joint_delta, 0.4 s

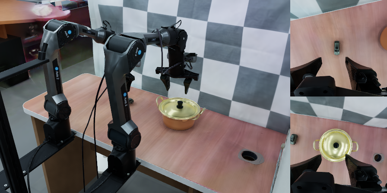R joints -8 86 -70 2 68 -14, 314 -176 172, 21 1 -98, 14 -99 2, 69. L joints -13 94 -64 3 58 -3, 318 101 99, 12 -1 -99, -16 -99 -1, 70. Camera -562 -602 666, 73 48 -48, 55 -83 1

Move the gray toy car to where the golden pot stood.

R500495497499506507501 L501497494493508508501
